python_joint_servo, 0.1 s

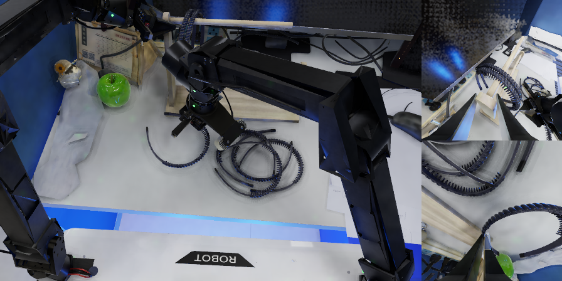R joints 50 124 106 -57 5 175, 326 55 62, 19 13 -97, -79 61 -7, 2. L joints -7 104 92 -33 45 30, 460 125 223, 38 -78 -50, -86 -50 13, 33. Camera -114 -7 704, 52 4 -85, 6 -100 -1
right.servo_j([0.876, 2.169, 1.855, -1.002, 0.086, 3.060])
right.gripper.move(0.002)
left.servo_j([-0.126, 1.821, 1.609, -0.571, 0.794, 0.524])
left.gripper.move(0.033)

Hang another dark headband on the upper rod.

right.servo_j([0.879, 2.123, 1.862, -1.046, 0.086, 3.060])
right.gripper.move(0.000)
left.gripper.move(0.024)
